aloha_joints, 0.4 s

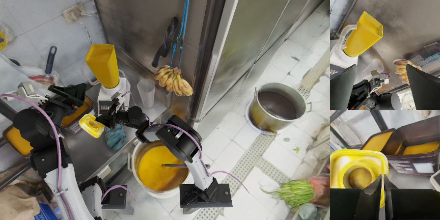R joints 48 120 62 65 -27 32, 298 245 180, 25 96 11, 86 -17 -48, 4. L joints 28 44 61 -16 32 -43, 271 249 426, 100 -7 3, -7 -74 66, 87. Camera -130 -43 963, 51 -1 -86, -2 -100 0
[0.486, 0.762, 1.073, -0.283, 0.563, -0.744, 1.00, 0.846, 2.094, 1.088, 1.128, -0.469, 0.557, 0.04]

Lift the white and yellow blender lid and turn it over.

[0.606, 0.709, 0.893, -0.069, 0.771, -0.980, 1.00, 0.806, 1.969, 0.988, 1.253, -0.349, 0.751, 0.00]
